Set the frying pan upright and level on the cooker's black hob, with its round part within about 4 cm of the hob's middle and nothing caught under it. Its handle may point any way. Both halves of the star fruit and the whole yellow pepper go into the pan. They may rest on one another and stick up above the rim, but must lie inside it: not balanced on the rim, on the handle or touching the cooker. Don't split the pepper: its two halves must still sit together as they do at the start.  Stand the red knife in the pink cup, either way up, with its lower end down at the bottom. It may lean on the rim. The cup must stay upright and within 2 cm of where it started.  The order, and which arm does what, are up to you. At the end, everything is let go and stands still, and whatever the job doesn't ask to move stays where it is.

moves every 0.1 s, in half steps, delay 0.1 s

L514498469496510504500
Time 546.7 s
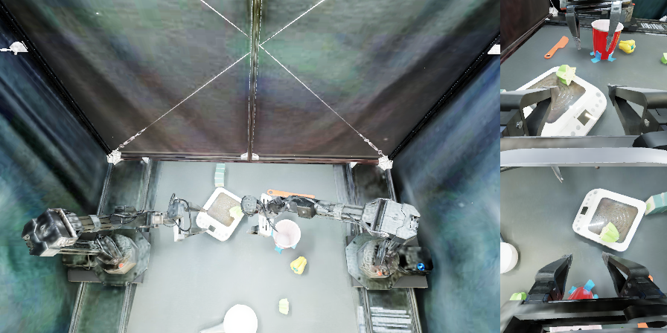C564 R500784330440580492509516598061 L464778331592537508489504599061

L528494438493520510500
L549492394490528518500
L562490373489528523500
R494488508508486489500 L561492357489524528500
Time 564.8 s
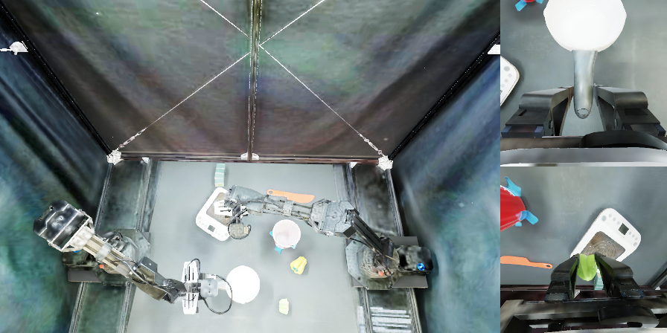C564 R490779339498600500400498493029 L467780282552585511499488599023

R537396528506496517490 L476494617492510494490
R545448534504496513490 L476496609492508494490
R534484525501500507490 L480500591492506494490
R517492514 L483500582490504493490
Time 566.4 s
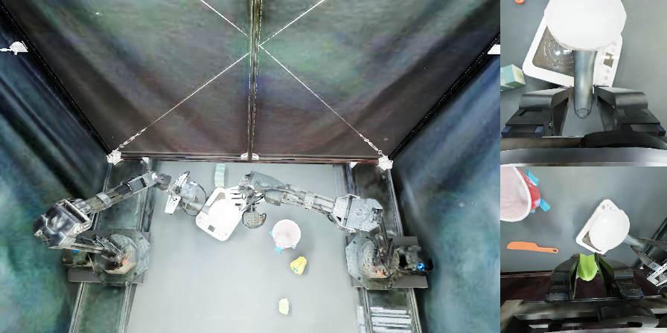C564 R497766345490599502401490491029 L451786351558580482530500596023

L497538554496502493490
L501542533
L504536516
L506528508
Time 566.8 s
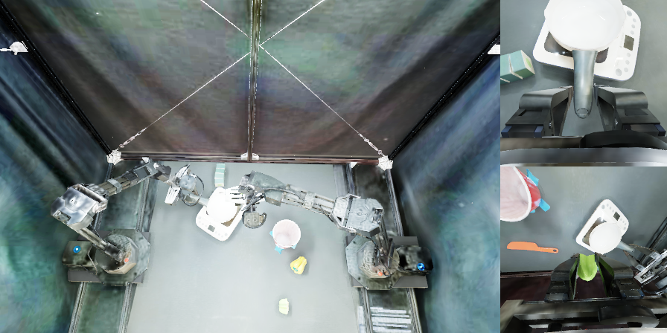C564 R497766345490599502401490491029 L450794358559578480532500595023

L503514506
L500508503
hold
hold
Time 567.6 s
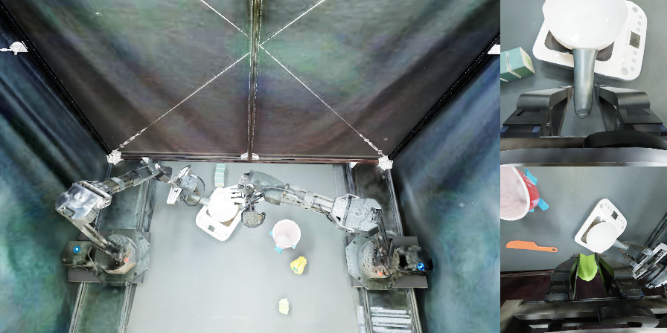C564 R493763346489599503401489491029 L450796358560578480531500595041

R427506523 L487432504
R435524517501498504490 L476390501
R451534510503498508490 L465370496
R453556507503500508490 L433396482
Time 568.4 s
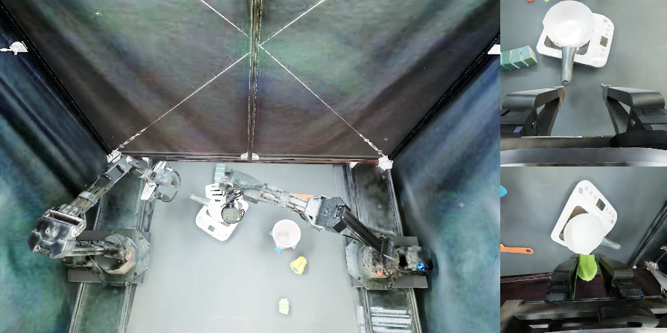C564 R477778352486599504401486491029 L430775353560578480531501595043

R487586499500500500490 L483506489
R492582497 L499500493
R496574496
R497552494 L501498496
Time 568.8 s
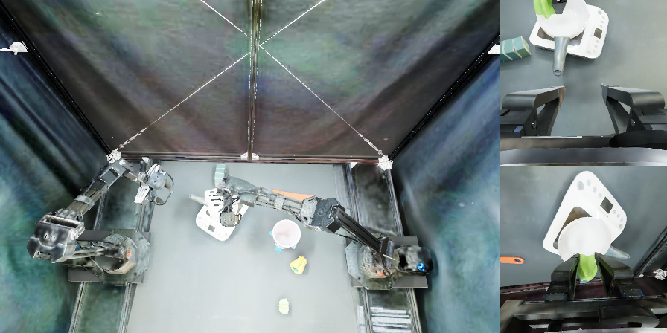C564 R476791352485599504401486491029 L428776352560578480531501595043

R497544494
R500534494
R500522494
R500514494
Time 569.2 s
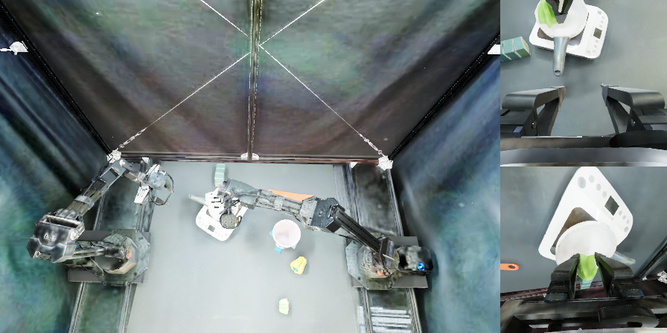C564 R476794352485599504401486491029 L428776352560578480531501595043

R500512494
R501512493
R500514494
R500512494
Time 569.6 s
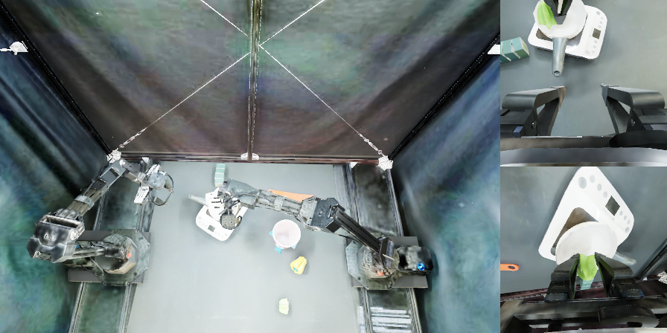C564 R476795352485599504401486491029 L428776351560578479531502595043

R500510494
R499510493
R500510494
R500510494
R500508494
R500508494
R500508494
R500508494
R499508493
R497508494
R499506496
R500506500
hold
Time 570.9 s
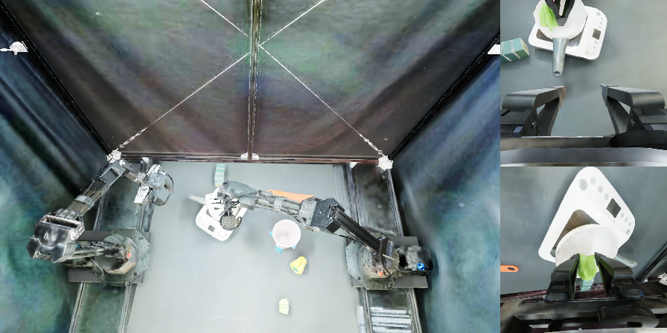C564 R476796351486599504401486490029 L428776351560577479531501595043

hold
R499508499
R497512497
R499510499499500499514
R501510499499500499511
R499504499500500500508
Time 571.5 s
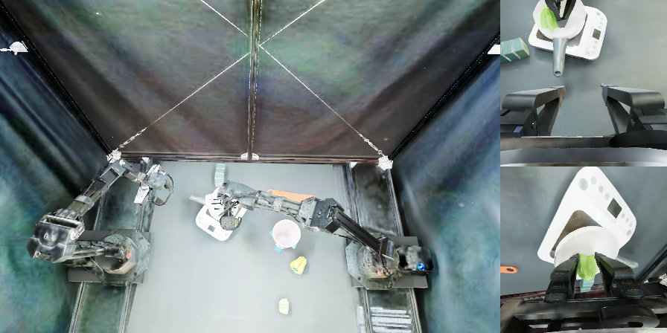C564 R476797351486599504401487490039 L428776351560577479531501595043

hold
hold
hold
R507466499
R513432501
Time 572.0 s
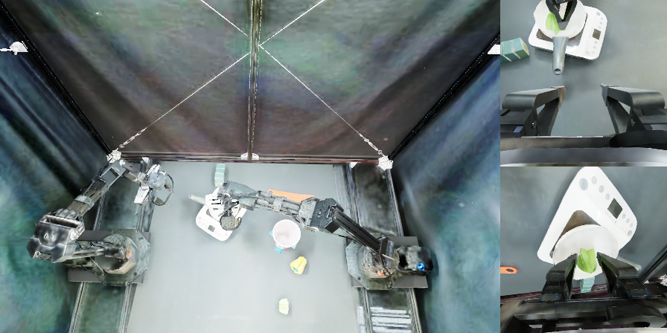C564 R476797351487599504401487490039 L428776351560577479531501595043

R520388483497516503523
R523354469494530508523
R538362433489542511513
R556392404487546510500
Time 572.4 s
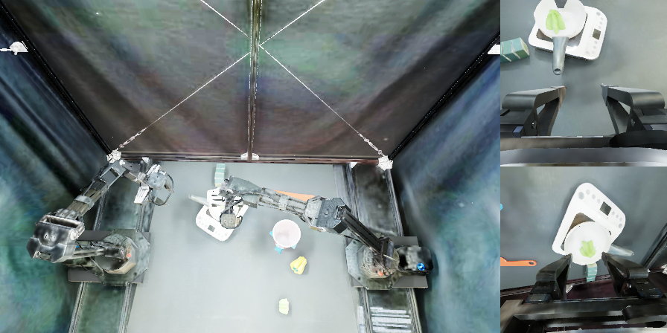C564 R481779347487599502401487508061 L428776351560577479531501595043

R566422382484550510500
R572438374484552510500
R578460374484556510500
R580470374483560511500
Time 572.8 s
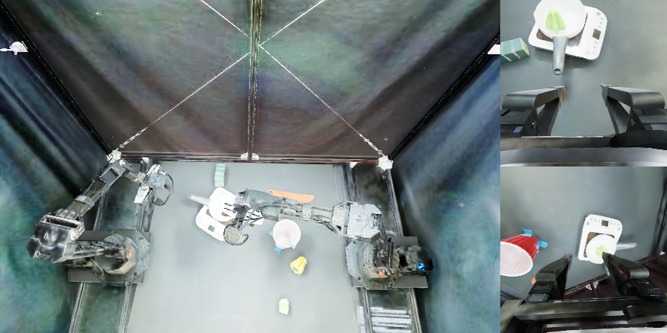C564 R494768325482598500411484543061 L428776351560577479531501595043

R580486371482560510500
R580494374482560510500
R580506374483560509500
R578514374483560509500
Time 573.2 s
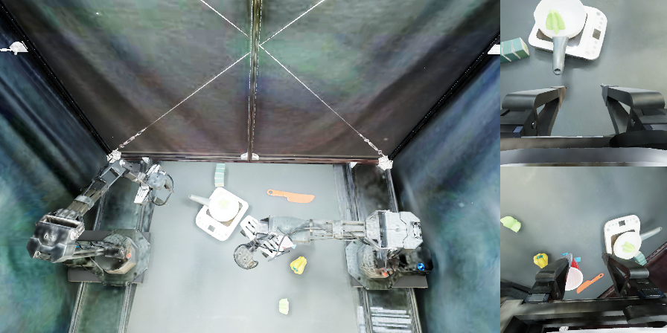C564 R508766303477597498438486577061 L428776351560577479531501595043

R576526375484558510500
R578534377484556510500
R573550384486554509500
R572562385486552509500
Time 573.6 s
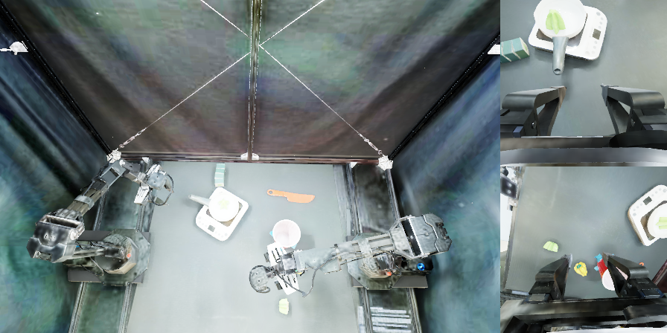C564 R524773278470595500478493597061 L428776351560577479531501595043

R559578404489544506500
R551586418490538507500
R534586446493528504500
R523584466496520501500
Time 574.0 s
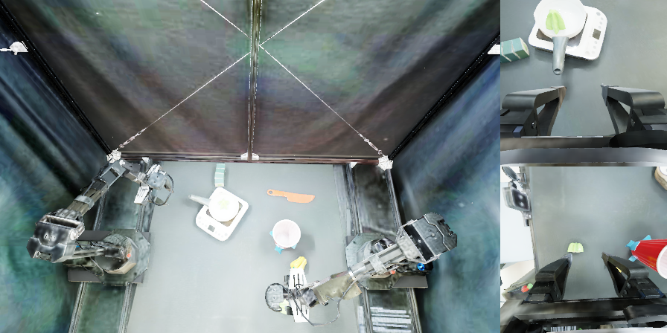C564 R532784265466594501502499600061 L428776351560577479531501595043

R510558487500510500500
R506532497
R503518503
R501514501
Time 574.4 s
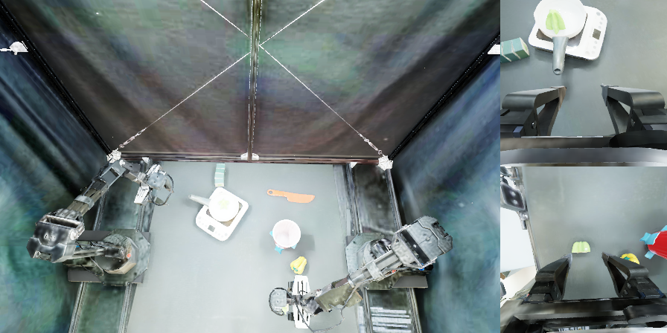C564 R533789263465594502507500600061 L428776351560577479531501595043

R503514503
R501514501
R501514501
R503514503
R501512501
R501512501
R501512501
R501512501
R501512501
R499536490
R494558480503496497500
R497570483503494497500
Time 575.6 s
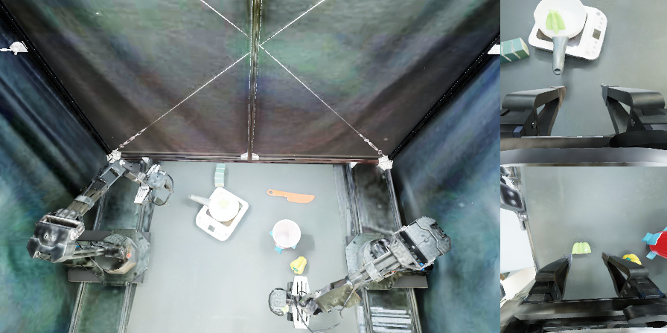C564 R532793262465594503507500600061 L428776351560577479531501595043

R500570492
R501560499
R501548501
R504532501
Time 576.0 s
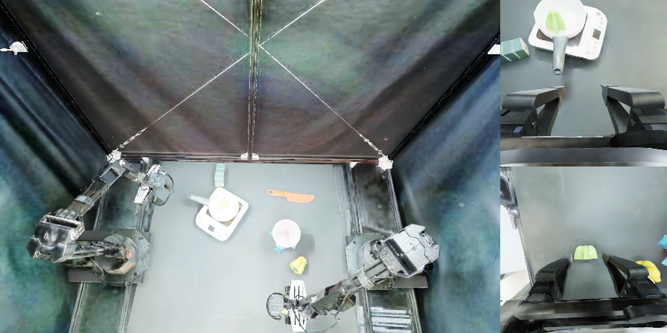C564 R532801261465594502506500600061 L428776351560577479531501595043

R506522503
R504516504
R506514503
R506512503
